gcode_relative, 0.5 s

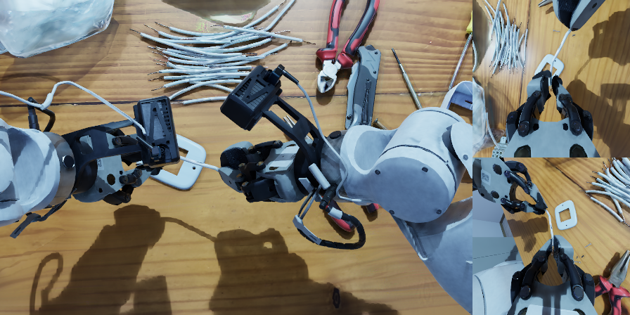R 351 5 91, 12 79 -60, 65 -52 -56, 2. L 373 96 76, 16 -58 -80, -99 -14 -9, 2. Camera 216 2 902, 19 -1 -98, -7 -100 0

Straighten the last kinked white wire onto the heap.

T1 G91 G1 X3.2 Y-9.3 Z-3.2 A-0.8 B-4.9 C18.6 S0.0
T2 G91 G1 X6.4 Y-1.0 Z3.9 A-1.7 B-10.4 C-12.8 S0.0
